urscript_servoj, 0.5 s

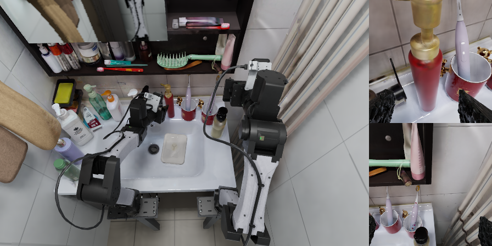R joints -10 64 108 -65 -4 -2, 265 -222 483, 93 -8 -37, -9 -100 0, 94. L joints -11 81 43 15 15 7, 412 67 185, 82 -43 -38, -47 -88 -1, 57. Camera -160 -32 946, 53 -1 -85, -2 -100 -1
servoj([-0.1743, 1.1192, 1.8817, -1.1410, -0.0706, -0.0367]) # right
rq_move(0) # right
servoj([-0.1836, 1.4204, 0.7555, 0.2590, 0.2641, 0.1304]) # left
rq_move(100) # left

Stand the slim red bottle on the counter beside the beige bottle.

servoj([-0.1661, 1.4355, 0.7883, 0.3239, 0.3251, 0.1319]) # left
